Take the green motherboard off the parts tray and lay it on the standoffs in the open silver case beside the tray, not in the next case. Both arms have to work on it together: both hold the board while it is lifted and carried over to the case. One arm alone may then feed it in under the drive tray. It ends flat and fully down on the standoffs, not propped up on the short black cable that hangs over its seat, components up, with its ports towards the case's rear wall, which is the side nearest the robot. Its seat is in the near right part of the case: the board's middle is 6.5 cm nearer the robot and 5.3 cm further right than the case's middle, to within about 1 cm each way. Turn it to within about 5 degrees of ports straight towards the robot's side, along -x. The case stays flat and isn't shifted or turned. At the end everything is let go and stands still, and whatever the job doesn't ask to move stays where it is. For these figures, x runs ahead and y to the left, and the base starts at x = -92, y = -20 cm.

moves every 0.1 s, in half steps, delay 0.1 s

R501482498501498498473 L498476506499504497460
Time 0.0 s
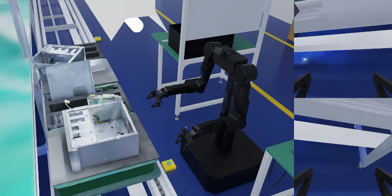C534 R504837727417552479465482592100e612815775 L555835596424550458461517590099e667816635

R503468497500500496473 L492452510498510493460
R500434494497498497484 L485408518496516494460
R498412493496496499500 L479380515494522493461
R493396495497496501500 L470358516493524497477
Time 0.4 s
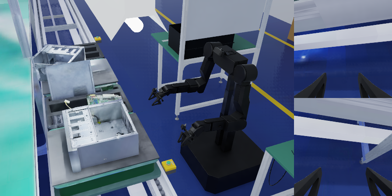C534 R507833726422559478462485591071e611815775 L556829600427558464469518593043e666815632

R493394497497496501500 L473356515493522497492
R492398499497498501500 L477366521493522495500
R493400502498498499500 L479370520492524493500
R494400500498496499500 L478370519492524493500
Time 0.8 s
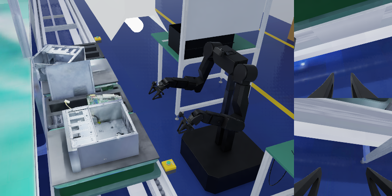C534 R507817724427563474458487590071e605814776 L552806604427564476486521597026e658810622

R494400500497498501500 L479368515491522495500
R496402500496498499500 L479374522494522493500
R499404497496498499500 L479378522492522493500
R496402500498498499500 L473384524492522493500e446380385
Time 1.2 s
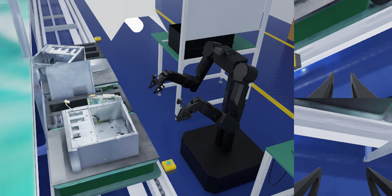C534 R509801722432567471454490588071e596811774 L549784609429569487504523597026e645799610

R498404499496498499500 L472388528493522491500e465330347
R499406497496498499500 L476406517481522484500
R504410495497496497500e410422577 L464414531486524486500
R507414492495496496500e383362646 L450438556493526484500e431362462
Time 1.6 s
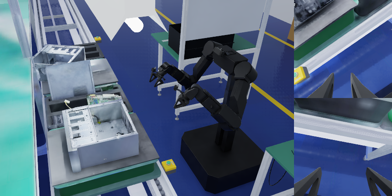C534 R510785720438571467450497587071e585804775 L544763617432574497523525594026e636772589

R511422504514492501500 L446450550492522482500e428370480
R517434494509492499500 L447458537491516484500
R528446468500490496500e435386539 L445466536494514487500
R524458477502492494500e450398530 L448478551501516487500
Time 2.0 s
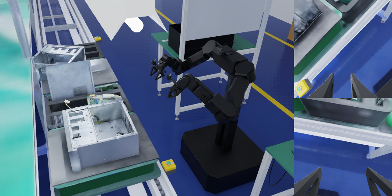C534 R513772719443574465447500585071e566778796 L535753627440580504541526588026e622750586

R519454490505494498500 L449484555499516487500e439432526
R524456483500494496500 L446474550498516489500e440424528
R531462476498492493500 L446470546495516490500
R529460479500494494500e468416505 L444476551498516489500
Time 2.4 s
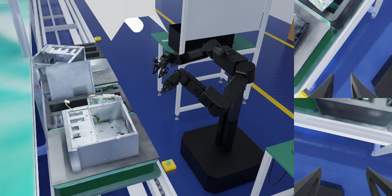C534 R518764715450578462443503582071e558762799 L526749638448585511554523581026e611739591

R529458481500494494500e471416502 L444482556499516487500e440430550
R529460479501492496500 L445478554497514486500e443418553
R531466476500492494500 L445470541492512488500
R533472476498494493500 L451476543498512489500
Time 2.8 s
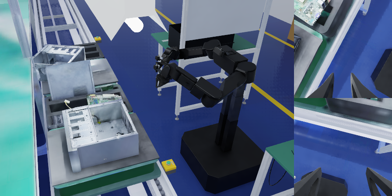C534 R524758711457581460440507580071e553748799 L517746649457589515566519573026e601728600

R526470478497494497500 L457488539500510489500
R525478480498494495500 L464488527499506491500e474436546
R514486486e491460495 L475486516e486432531
R511486487500496500500e493458497 L478482502492500499500
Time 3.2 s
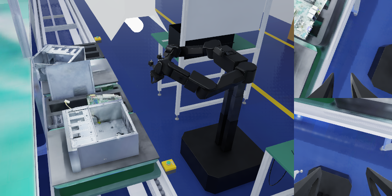C534 R529754708463583458438512578071e551741798 L510744657465591520573514567026e593719609

R513486490 L482488512497504497500
R508488495500500500500 L482494519498504495500e486458535
R509490493499498497500 L484490519e490450532
R508488490e497462501 L483482504494500500500
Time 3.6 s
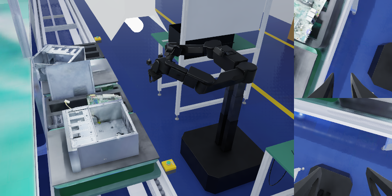C534 R531752707465584458437512577071e550735797 L508743659467592520576513564026e591713614

R506488490e499454504 L486486509
R503484497500500504500 L486494514499502497500
R504492500 L490492513e494460532
L493490508e499460523
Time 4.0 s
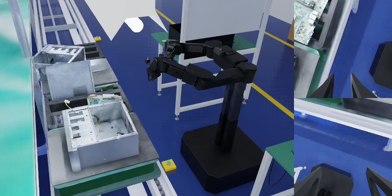C534 R532750705466584457436513576071e549730796 L506742661469593521577512563026e590708617

Re501482503 L493486491491498501500
Re501484503 L494490498
R497494503 L495494502
L498494506
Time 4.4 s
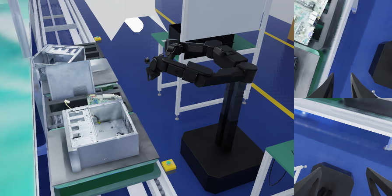C534 R533750705467584457436514575071e549728797 L505741661469593520577512563026e590704619

L498494506
L499494504
L497494501
L498496499
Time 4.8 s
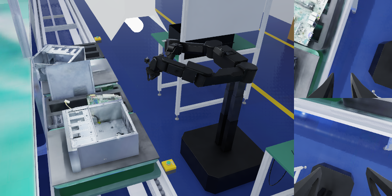C534 R533750705467584457436513576071e549728797 L505741661469593519577512563026e590704620

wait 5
B504502499
B509504497
B513506496
B517507495
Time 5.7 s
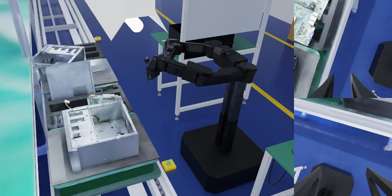C534 R532750705467584457436513576071e549728796 L504741661469593519577513563026e589704620

B519508495
B520509494
B520509494
B520509494
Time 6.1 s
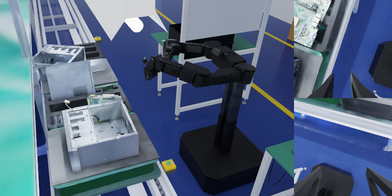C534 R529750703466584457437513576071e547728795 L500741660469593520578513562026e585704618

B520509494
B519509494
B519509495
B519509495
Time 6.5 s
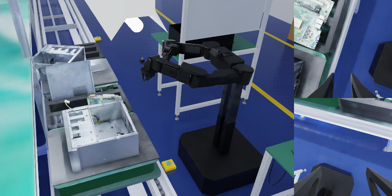C534 R525750701466584458438513577071e544728793 L496741658469593520578513561026e580704615

B519508494
B519508494
B519508494
B519509494
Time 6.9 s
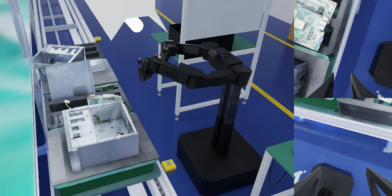C534 R522750699465584458439513578071e541728791 L492741657470593520579513560026e575704613

B520509495
B520509495
B520509494
B520509494
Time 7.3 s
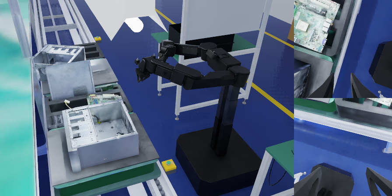C534 R518750698465584459440513579071e539728789 L488741656470593521580513559026e571704611

B519509494
B519509494
B519509494
B519509495
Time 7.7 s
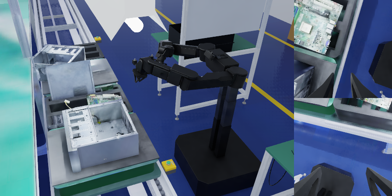C534 R514750696464584459441513579071e536728787 L483741654470593521580513558026e566704608

B519509495
B519509494
B519509494
B520508494
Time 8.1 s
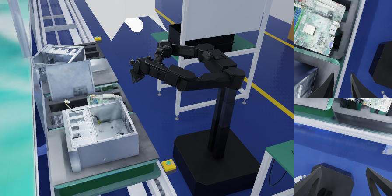C534 R510750694464584459442513580071e533728785 L479741653470593521581513557026e561704606

B520508494
B520508494
B520509494
B519509494
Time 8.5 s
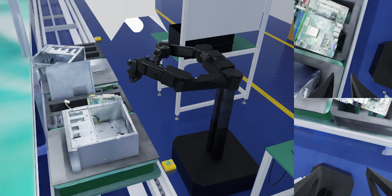C534 R506750693463584460443513581071e530728783 L475741652471593522582513556026e556704604

B519509494
B519509495
B519509495
B519509495
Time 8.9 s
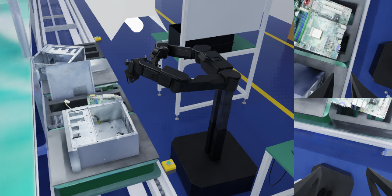C534 R503750691463584460444513581071e528728781 L470741651471593522582513555026e551704602

B519509494
B519509494
B519509494
B520509494
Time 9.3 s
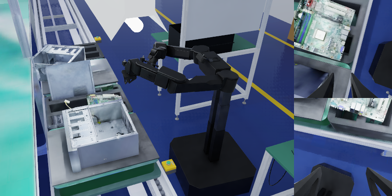C534 R499750690462584461444513582071e525728779 L466741650471593522583513554026e546704600

B520509494
B520509495
B519509494
B519509494
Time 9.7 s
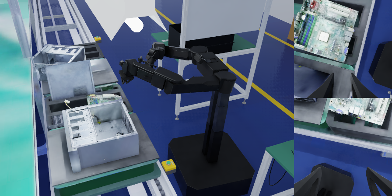C534 R495750688462584461445513583071e522728778 L462741649471593523584513553026e541704598

B519509494
B519509494
B519509495
B519509495
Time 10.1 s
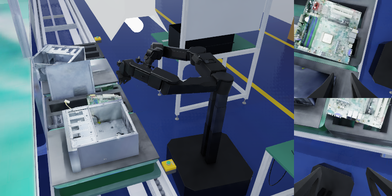C534 R491750687461584462446513583071e519728776 L457741648472593523584513552026e536704596

B519509494
B519509494
B520509494
B520509494
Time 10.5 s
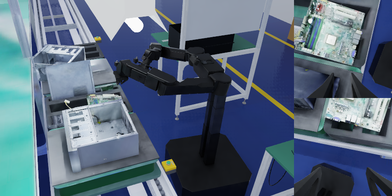C534 R487750686461584462447513584071e516728774 L453741647472593523585513551026e532704594

B520509495
B520509495
B519509494
B519509494
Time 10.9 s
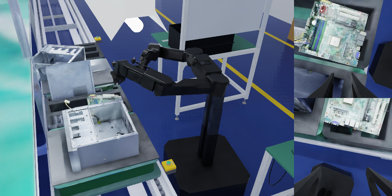C534 R483750684460584463448513585071e513728773 L449741646472593524585513550026e526704592

B519509494
B519508494
B519508494
B519509495
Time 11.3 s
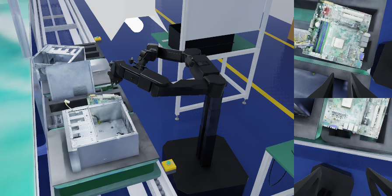C534 R479750683460584463449513585071e511728771 L444741645472593524586513549026e521704590

B519509495
B519509494
B519509494
B518511493
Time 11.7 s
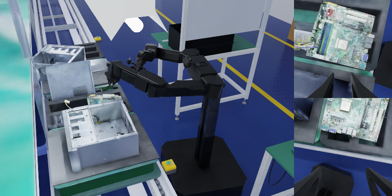C534 R475750682460584463450513586071e508728769 L440741644473593524587513548026e517704589

B516513492
B515515491
B514516490
B514516490
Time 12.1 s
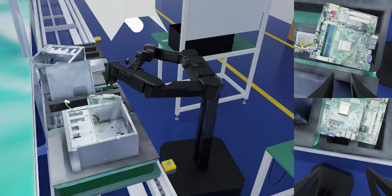C534 R472750681459584464452513587071e506728768 L436741643473593525587513547026e512704587

B513516490
B513516490
B513517490
B513517490
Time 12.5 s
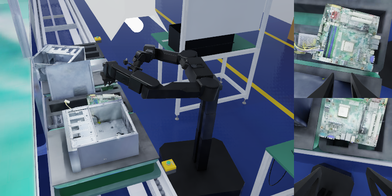C534 R470750679458584465454513588071e506728766 L433741643474593525588513545026e508704585

B513517490
B513517490
B513517490
B513517491
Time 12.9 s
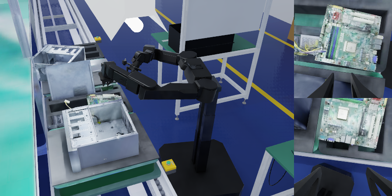C534 R468750678458584466455513588071e506728763 L431741642474593526589513543026e504704582

B513517491
B513516490
B514516490
B514516490
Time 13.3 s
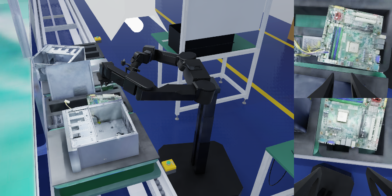C534 R466750676457584467457513589071e505728761 L428741641475593526590513541026e500704580

B513517490
B513517490
B513517490
B513517490
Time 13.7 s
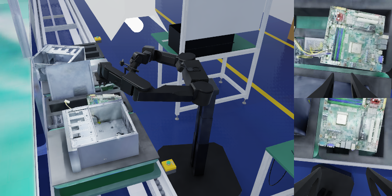C534 R464750675456584468459513590071e505728759 L425741641475593527591513540026e496704578

B513517490
B513517490
B513517490
B513517490
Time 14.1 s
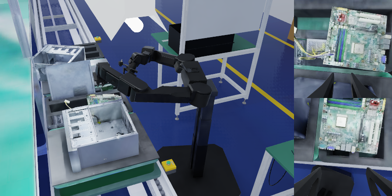C534 R462750674456584468461513591071e504728757 L422741640476593527592513538026e492704576

B513517490
B513516491
B513516490
B513516490
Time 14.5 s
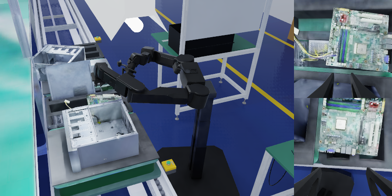C534 R460750672455584469463513592071e504728755 L419741640476593528592513536026e488704574

B513517490
B513517490
B513517490
B513517490
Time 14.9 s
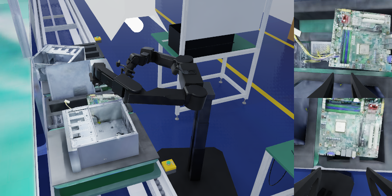C534 R458750671454584470465513593071e503728753 L417741639477593528593513534026e483704573

B513517490
B513517490
B513517490
B513517490
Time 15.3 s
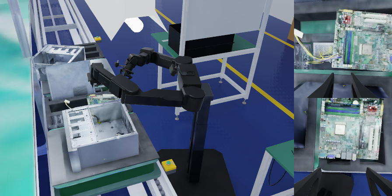C534 R455750670454584471467513593071e503728750 L414741639478593529594513532026e479704571

B513517490
B513517491
B513517491
B513517490
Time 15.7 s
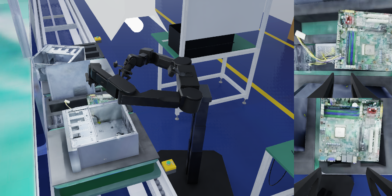C534 R453750669453584472468513594071e502728748 L411741639478593529594513530026e475704569

B513517490
B513517490
B513517490
B513517490
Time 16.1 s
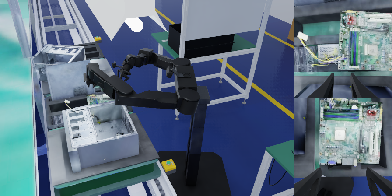C534 R451750667453584473470513595071e502728746 L408741638479593530595513528026e471704568

B510513493
B507509496
B504505498
hold
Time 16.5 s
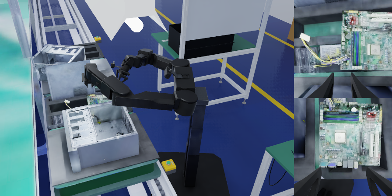C534 R449750666452584474472513595071e501728744 L406741638479593530595513527026e467704566

hold
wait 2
R506524504 L506522506
R510548508498500500500 L512546510498502502500
R523576513 L520570511496504502500
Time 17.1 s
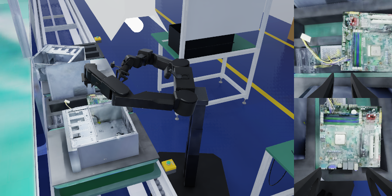C534 R448751666451583473472514595071e501729744 L405741639478593531595514528026e467704566

R525584517498502496500e529532521 L527590513496506498500
R523576513e529526519 L522594503496504496500e494530490
R523574513 L514584495e496522490
R518568507 L510568492
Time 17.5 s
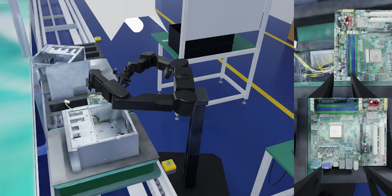C534 R451765668451582472473516595071e506735747 L409755643477593530596515524026e466709566

R516558505500500498500 L510560494498500498500
R512544506 L506556490
R512534506 L506544490
R510528504 L502534488
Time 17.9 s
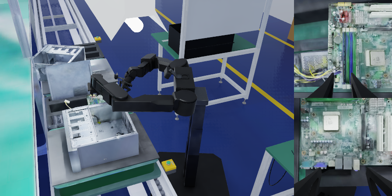C534 R453775669451583472473517595071e508741748 L411764644478593529596515524026e465712566

R508524504 L500532488
R508524504 L499532486
R506522506 L499532486
R504522506 L499530486
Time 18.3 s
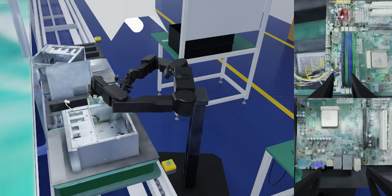C534 R453778669451582472473517595071e509743748 L411767645478593529596515524026e465714566

R504522506 L500530488
R504522506 L502530488
R504514506 L502524488
R504510506 L502518488
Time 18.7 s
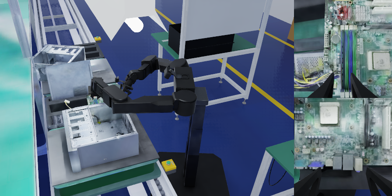C534 R454781669451582471472517595071e509744748 L411770645478593529596515524026e465715566

R502508506 L500514488
R502508508 L500514488
R502508506 L500512490
R502504506 L500506494
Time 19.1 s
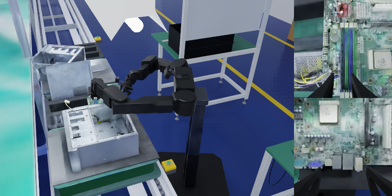C534 R454781669451583472473516595071e509744748 L411771643478593529596515524026e465716566

hold
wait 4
R496506500 L498506500
R492510500502502500500 L498514500498500502500
R488518498 L496524502
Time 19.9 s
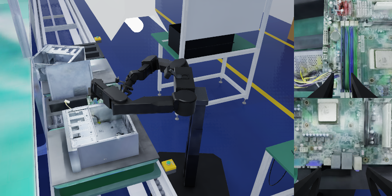C534 R454782669451583472472516595071e510745749 L411772643478593529596516524026e465717565

R484520495 L496528504
R486518495 L498522506
R488516489 L496516508
R487514487 L494512508
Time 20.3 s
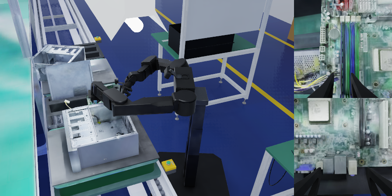C534 R452785671451583474474515596071e510746748 L410776642477593528596516524026e464719565

R487514487 L494516508
R490514488 L498518512
R489514486 L499516516
R489512486 L501512520
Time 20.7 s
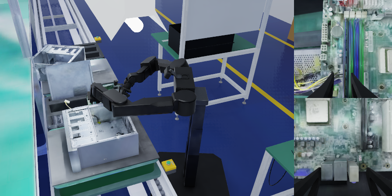C534 R451787670451583474474515596071e509747748 L409779641477593528595516525026e464720566

R494508488 L501506518
R496504488 L503504516
R498502490 L503504514
R498502490 L503504514
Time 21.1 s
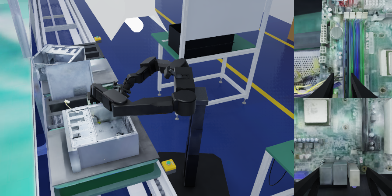C534 R450789670451583474474515596071e508747747 L409780642477593528595516525026e464720567

R498502490 L503504514
R498502490 L503504514
R498502492 L502502512
L502502508
hold
